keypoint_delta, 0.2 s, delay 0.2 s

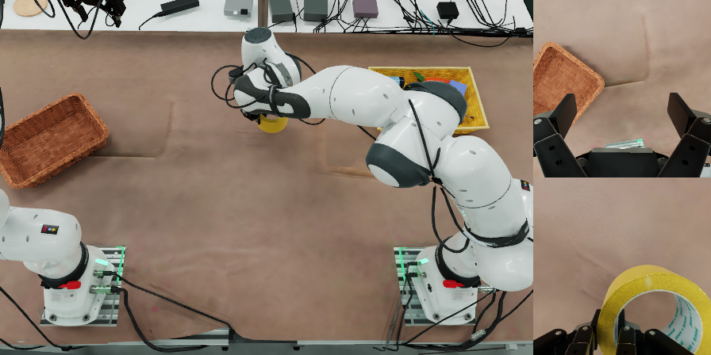R 3 1014 729, 2 100 2, 86 -2 51, 21. L -415 699 803, -1 100 2, 98 1 -19, 88. Camera 1129, 2 89 45, 100 -2 0

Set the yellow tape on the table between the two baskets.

R464558498515498506480500486
